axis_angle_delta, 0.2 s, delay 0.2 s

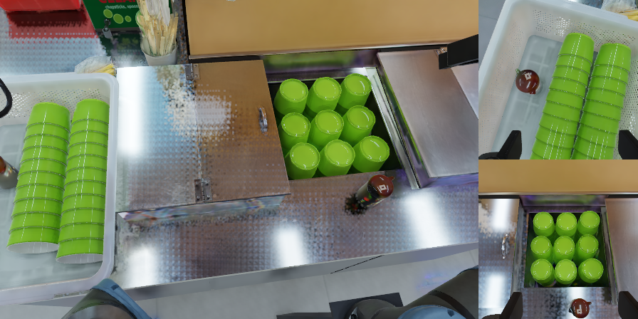R 372 -375 523, 50 -1 -87, 0 -100 2, 88. L 422 435 370, 33 4 -94, 27 -96 5, 87. Camera 91 22 855, 42 -12 -90, -13 -99 7

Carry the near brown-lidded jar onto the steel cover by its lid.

left position: 3.2 5.1 -10.5; rotation: -0.17 0.53 0.83 13.4; gripper: 8.3
